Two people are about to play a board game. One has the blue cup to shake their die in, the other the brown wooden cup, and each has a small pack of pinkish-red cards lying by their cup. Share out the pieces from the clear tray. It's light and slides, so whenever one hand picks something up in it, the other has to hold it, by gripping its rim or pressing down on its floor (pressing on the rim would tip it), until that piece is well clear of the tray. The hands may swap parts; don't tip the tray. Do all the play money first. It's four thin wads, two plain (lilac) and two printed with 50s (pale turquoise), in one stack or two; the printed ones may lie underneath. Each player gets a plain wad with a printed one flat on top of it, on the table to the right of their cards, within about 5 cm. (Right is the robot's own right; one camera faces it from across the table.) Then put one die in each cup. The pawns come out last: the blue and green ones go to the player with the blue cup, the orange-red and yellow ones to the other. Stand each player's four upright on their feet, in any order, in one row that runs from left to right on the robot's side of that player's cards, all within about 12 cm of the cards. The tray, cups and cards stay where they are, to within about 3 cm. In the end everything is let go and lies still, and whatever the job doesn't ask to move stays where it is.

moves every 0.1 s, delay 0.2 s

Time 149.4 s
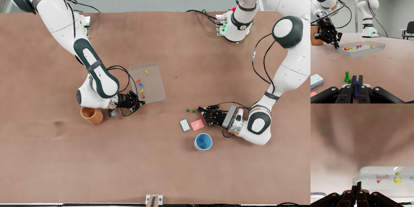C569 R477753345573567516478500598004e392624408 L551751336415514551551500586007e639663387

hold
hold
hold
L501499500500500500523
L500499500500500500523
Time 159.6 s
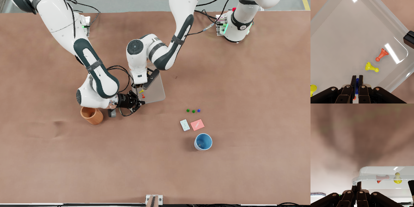C569 R477753345573567516478500598004e392624408 L471752373498600499442498419008e558628436

L550458487500551497491
L561471486500562497491
L565480487501568498491
L566486488501571498491
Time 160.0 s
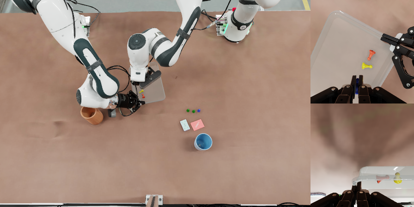C569 R477753345573567516478500598004e392624408 L477741369498600499418498443008e563622436

L563488489500573499491
L561488489500574499491
L560487490499574499491
L559486489499574500491
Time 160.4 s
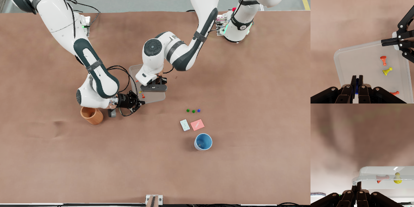C569 R477753345573567516478500598004e392624408 L495738361499600501402499520008e574614430

L559486489499574500491
L559486489498574501491
L557486489497572502491
L544488495497554502491
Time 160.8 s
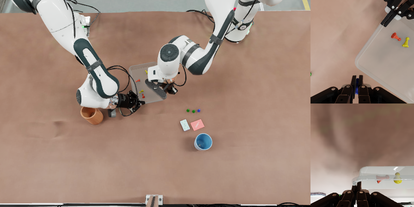C569 R477753345573567516478500598004e392624408 L511737354499600502440498580008e583610427

L539488498497547507491
L531489501497537509491
L531490501498538513491
L530490503498534514491
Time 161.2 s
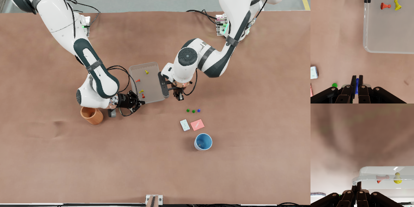C569 R477753345573567516478500598004e392624408 L520735350495600501482498598008e590607426

L532490502501529520491
L530489503502522521491
L533489501504521526491
L529488501503517524491e540495494
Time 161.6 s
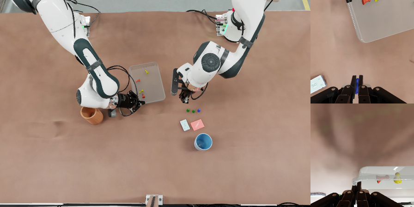C569 R477753345573567516478500598004e392624408 L527735347479598506514497599008e599604424

L533488498506513532491e548501485
L538488495510509540491
L543497490513506547491
L545507484514504551492
